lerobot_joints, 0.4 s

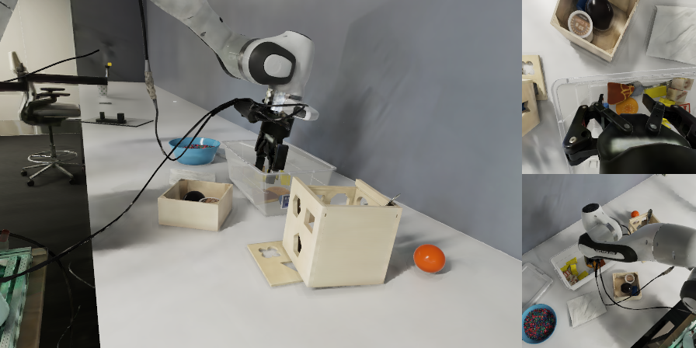R joints 14 26 -5 -98 8 115 14, 609 127 68, -17 7 -98, 14 99 5, 87. Camera 208 -636 356, 44 85 -31, 90 -44 5
{"j1.pos": 14.0, "j2.pos": 25.6, "j3.pos": -4.8, "j4.pos": -97.7, "j5.pos": 8.0, "j6.pos": 114.6, "j7.pos": 14.2, "grip.pos": 99}

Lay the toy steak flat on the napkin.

{"j1.pos": 14.3, "j2.pos": 26.6, "j3.pos": -4.4, "j4.pos": -102.5, "j5.pos": 9.2, "j6.pos": 121.7, "j7.pos": 13.8, "grip.pos": 100}
